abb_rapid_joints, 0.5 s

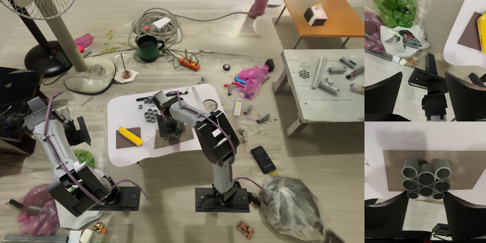R joints 38 110 77 -49 2 25, 273 -6 37, 14 5 -99, 23 -97 -2, 65. L joints 39 71 65 -71 3 12, 160 360 160, 21 11 -97, 46 -89 0, 86. Camera -141 -40 915, 49 -1 -87, 1 -100 2
T_ROB_R: MoveAbsJ [38.1,110.3,77.2,-48.8,2.4,24.9], vmax, fine, tool0;
T_ROB_R: g_MoveTo 65.3;
T_ROB_L: MoveAbsJ [39.1,70.9,65.5,-71.2,2.9,11.9], vmax, fine, tool0;
T_ROB_L: g_MoveTo 86.4;

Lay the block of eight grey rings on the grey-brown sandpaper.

T_ROB_R: MoveAbsJ [38.1,110.8,74.5,-47.7,2.8,24.3], vmax, fine, tool0;
T_ROB_R: g_MoveTo 54.6;
T_ROB_L: g_MoveTo 87.0;
